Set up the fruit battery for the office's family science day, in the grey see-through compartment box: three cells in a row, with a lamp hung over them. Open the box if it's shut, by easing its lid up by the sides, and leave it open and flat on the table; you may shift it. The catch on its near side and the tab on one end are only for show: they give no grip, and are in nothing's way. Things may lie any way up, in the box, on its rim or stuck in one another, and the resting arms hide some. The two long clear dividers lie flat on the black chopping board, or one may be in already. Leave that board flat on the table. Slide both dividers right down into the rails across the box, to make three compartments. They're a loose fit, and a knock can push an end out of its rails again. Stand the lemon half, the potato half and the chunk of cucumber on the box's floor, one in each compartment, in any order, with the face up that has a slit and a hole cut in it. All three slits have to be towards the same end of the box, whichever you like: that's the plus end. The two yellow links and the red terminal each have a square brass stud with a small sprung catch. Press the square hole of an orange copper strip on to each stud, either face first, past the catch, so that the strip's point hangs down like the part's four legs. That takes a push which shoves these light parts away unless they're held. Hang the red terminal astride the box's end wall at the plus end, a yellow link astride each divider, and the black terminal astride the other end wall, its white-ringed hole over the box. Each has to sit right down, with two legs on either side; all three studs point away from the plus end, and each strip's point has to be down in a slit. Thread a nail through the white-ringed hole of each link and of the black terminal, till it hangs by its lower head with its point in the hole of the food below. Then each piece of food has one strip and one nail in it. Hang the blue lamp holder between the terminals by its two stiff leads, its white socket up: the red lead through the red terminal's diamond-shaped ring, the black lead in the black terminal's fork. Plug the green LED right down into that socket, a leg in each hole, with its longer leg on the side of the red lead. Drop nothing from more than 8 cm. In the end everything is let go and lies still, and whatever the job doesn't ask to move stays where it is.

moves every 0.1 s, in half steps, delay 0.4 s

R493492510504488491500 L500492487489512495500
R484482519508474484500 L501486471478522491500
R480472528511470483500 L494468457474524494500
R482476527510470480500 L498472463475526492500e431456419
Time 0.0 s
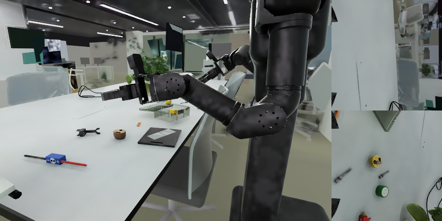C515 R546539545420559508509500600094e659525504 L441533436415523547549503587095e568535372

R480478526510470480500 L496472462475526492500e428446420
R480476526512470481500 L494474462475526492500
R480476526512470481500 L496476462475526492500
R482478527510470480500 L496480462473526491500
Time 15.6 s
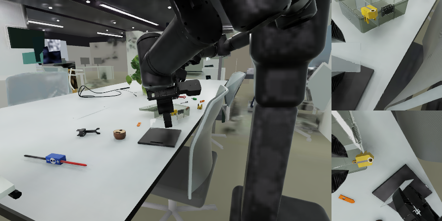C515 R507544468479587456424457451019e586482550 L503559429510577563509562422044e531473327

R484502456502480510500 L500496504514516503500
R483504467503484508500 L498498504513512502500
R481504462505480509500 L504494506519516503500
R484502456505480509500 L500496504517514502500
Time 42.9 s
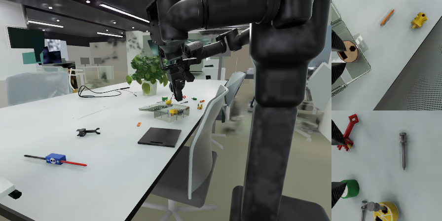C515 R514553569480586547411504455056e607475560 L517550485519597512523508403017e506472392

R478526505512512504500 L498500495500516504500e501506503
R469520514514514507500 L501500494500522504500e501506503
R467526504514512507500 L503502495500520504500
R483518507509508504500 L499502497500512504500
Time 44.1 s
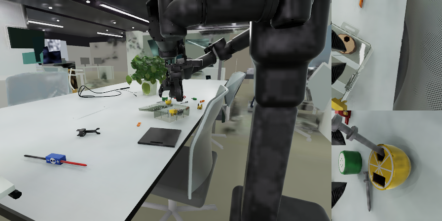C515 R498562572480570568404500473056e588488549 L518549480510599504471507405017e506469395

R504504500 L501512498499530506500
L503512499500526504500
L501514498499524506500
L501508498500512504500
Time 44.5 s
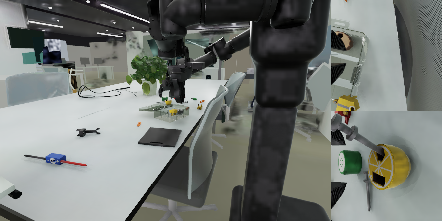C515 R498562572480570568404500473056e588488549 L518551478504600501447503415017e507469398

hold
hold
hold
hold
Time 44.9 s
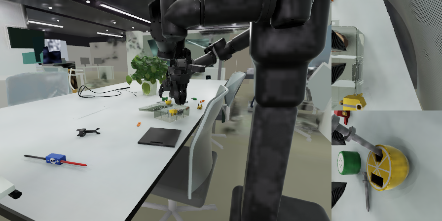C515 R498562572481570568404500473056e588488549 L518553477500600500433500426017e508469401

hold
L499510502
L499518502
L500522500
L502514501
L502512501
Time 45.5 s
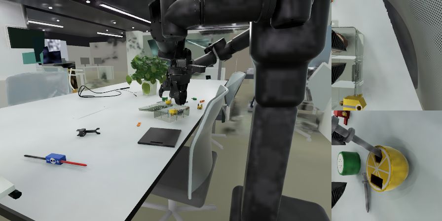C515 R498562572481570568404500473056e589488549 L518554478500600501433500426017e508470401

L502514501
L502516501
L502516501e504522502
L502512501e504522502
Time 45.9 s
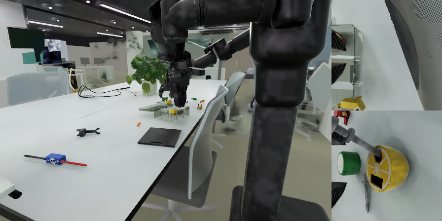C515 R498562572481570568404500473056e589488549 L518556478499600501433500426017e508471401

L504506500501500498482
L500500500500500500482
L500500500500502500489
hold
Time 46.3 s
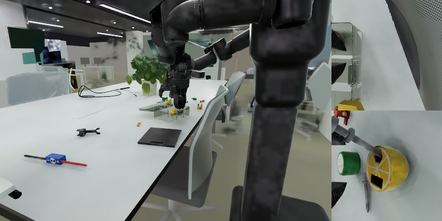C515 R498562572481570568404500473056e589488549 L518559478499600500432500426017e508473402

hold
hold
hold
hold
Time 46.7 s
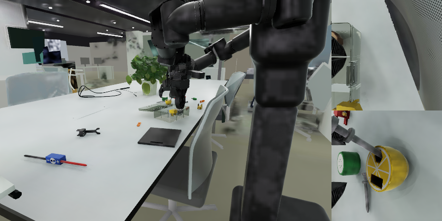C515 R498562572481570568404500473056e589488549 L518560478499600501432500426001e508474402

hold
hold
hold
L503500499
hold
L504500497
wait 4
L498500499500498500514
L498500499500498500509
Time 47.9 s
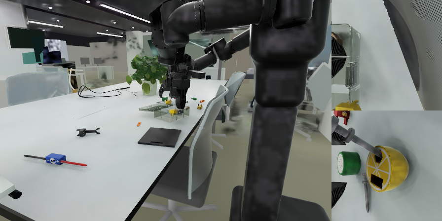C515 R498562572481570568404500473056e589488549 L519560478500600501432500427001e508474402

L500500500498500499507
hold
hold
hold
L500486500
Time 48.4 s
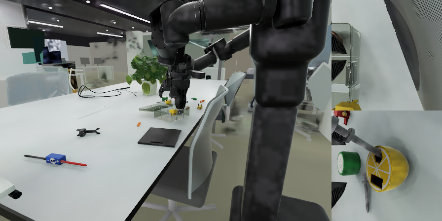C515 R498562572481570568404500473056e589488549 L519560478500600501432500426008e508474401

L501470498
L499462502
L497462501
L497476501
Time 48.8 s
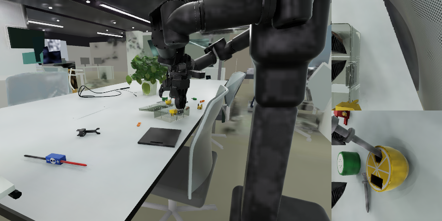C515 R498562572481570568404500473056e589488549 L519559478500600500432500426009e508474402

L497490501
hold
hold
R497506505
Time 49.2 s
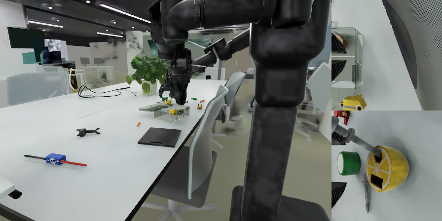C515 R498562572481570568404500473056e589488549 L519553478500600500432500427009e508471401

R496510512
R496512512
R497508505
R498508504
R498510504
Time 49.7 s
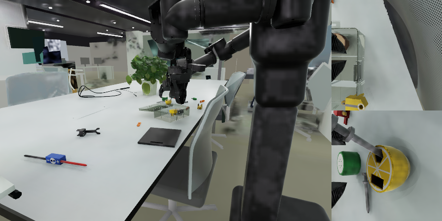C515 R498563573480570568404499473056e589488549 L519552478500600500432500427009e508471401

R497510505
R497510505
R497508505
R499506502501500498473
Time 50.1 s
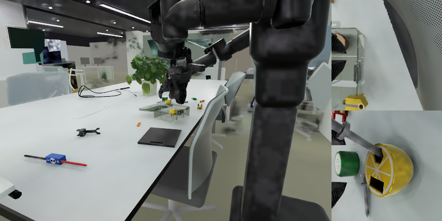C515 R498564575481570568404499473056e588489548 L519552478500600500432500427009e508471401

R498504499500500500473
R499502497500498500479
R499500497500498500490
R499500497500500500489
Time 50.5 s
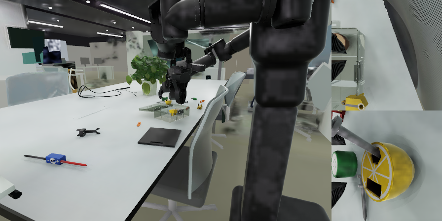C515 R498566577481570569404500473054e588489548 L519552478500600500432500427009e508471401

R500500500500500500489
hold
hold
hold
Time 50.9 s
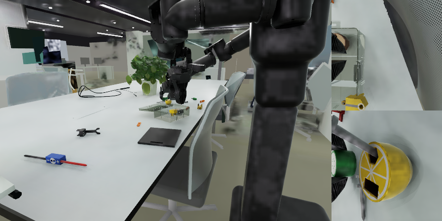C515 R497566576480570569404500473041e588489548 L519552478500600500432500427009e508471401

hold
R498470499 L499496511512494495540
R498440499 L499492520522486486540
R494444499 L496496513517488488537
R497452487483502503490 L497496516518488486519
R504454478468502502490 L498492526524486483509
R498440477463504506490 L492490525525482481500
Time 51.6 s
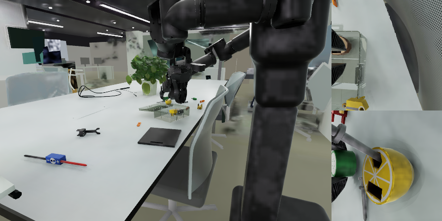C515 R498563576481570569404501473041e589488549 L519551479503600506434506425028e507471399

R502448470463504506490 L497490525528482480500
R504458464464504505490 L495490524528482480500
R505462462464504505490 L495492524526482479500
R504466460463502506490 L496492527527482482500
